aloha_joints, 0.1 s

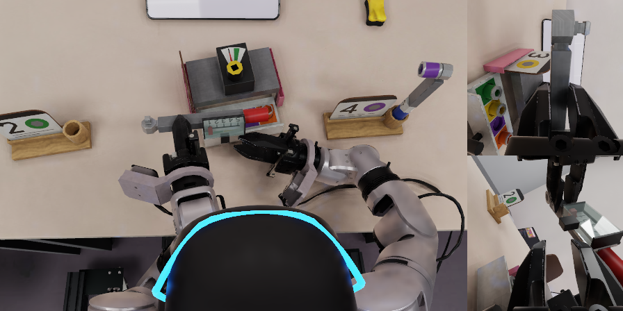R joints -43 -37 46 38 -47 -70 -39, 259 -8 105, 16 95 28, 30 -32 90, 19. L joints -17 3 -40 -42 -42 -33 84, 277 91 147, 93 19 -33, 34 -1 94, 14. Camera 62 15 671, 30 -1 -95, -4 -100 0
[-0.294, 0.054, -0.690, -0.729, -0.741, -0.578, 1.464, 0.16, -0.745, -0.637, 0.809, 0.655, -0.817, -1.217, -0.689, 0.22]

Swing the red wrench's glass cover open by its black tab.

[-0.292, 0.058, -0.703, -0.738, -0.746, -0.577, 1.457, 0.00, -0.745, -0.638, 0.810, 0.655, -0.817, -1.217, -0.690, 0.21]
